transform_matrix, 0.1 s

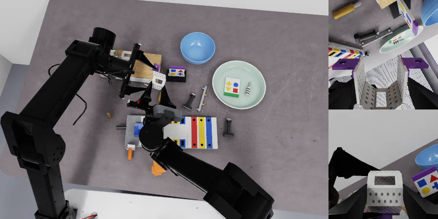R 416 52 145, 100 2 0, 2 -86 -51, 44. L 448 75 137, 0 -87 -50, 87 -24 43, 64. Camera 144 5 763, 31 3 -95, 9 -100 0
right matrix: 0.007 0.018 1.000 0.416 -0.512 -0.859 0.019 0.052 0.859 -0.512 0.003 0.145; gripper: 0.044
left matrix: 0.492 0.871 0.004 0.448 0.439 -0.243 -0.865 0.075 -0.752 0.427 -0.502 0.137; gripper: 0.064

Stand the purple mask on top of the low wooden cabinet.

right matrix: 0.006 0.018 1.000 0.416 -0.513 -0.858 0.019 0.052 0.858 -0.513 0.004 0.146; gripper: 0.000
left matrix: 0.492 0.871 0.004 0.447 0.439 -0.243 -0.865 0.082 -0.752 0.427 -0.502 0.141; gripper: 0.065
